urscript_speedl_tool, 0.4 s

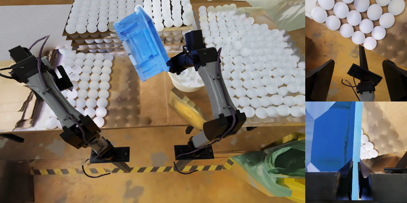R 68 578 516, -44 73 53, 43 68 -59, 7. L -408 599 380, -24 89 39, 85 0 52, 87. Camera 911, 1 87 49, 100 -1 0

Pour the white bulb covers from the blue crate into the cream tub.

speedl(in_tool([-0.064, -0.034, 0.010, -0.06, 0.36, -0.57]), a=5) # right
rq_move(255) # right
speedl(in_tool([0.000, 0.000, 0.000, 0.00, 0.00, 0.00]), a=5) # left
rq_move(0) # left
